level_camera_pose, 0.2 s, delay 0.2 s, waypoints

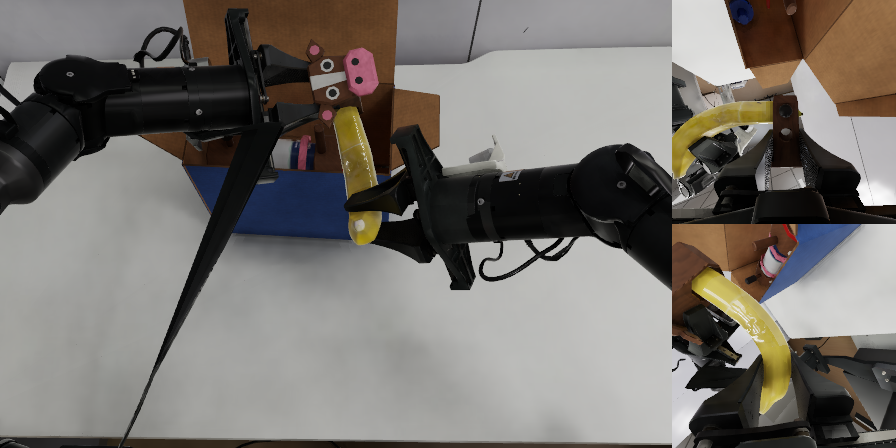R 2 555 246, -84 52 18, 35 75 -56, 30. L -42 520 364, 90 34 26, -18 -27 95, 30. Camera 851, -5 92 40, 100 5 0
R500639312416552518535575444030 L489630341590534526482473595030

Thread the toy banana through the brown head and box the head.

R501639312416552518534575444000 L489630341591534526482474595000
